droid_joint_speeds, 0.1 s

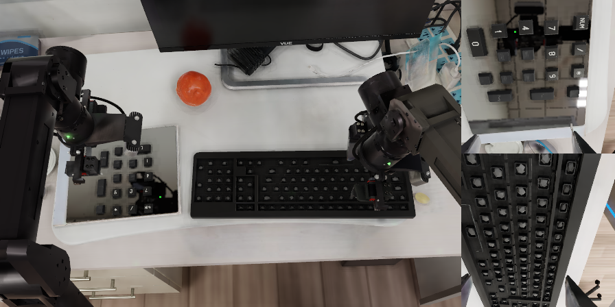R joints 19 96 85 -72 -13 111, 294 -152 91, -1 25 -97, -100 1 1, 69. L joints 1 102 105 -91 -1 89, 333 308 137, -2 0 -100, -100 -4 2, 66. Camera 5 7 867, 40 7 -91, 0 -100 -8

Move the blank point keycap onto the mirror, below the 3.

done
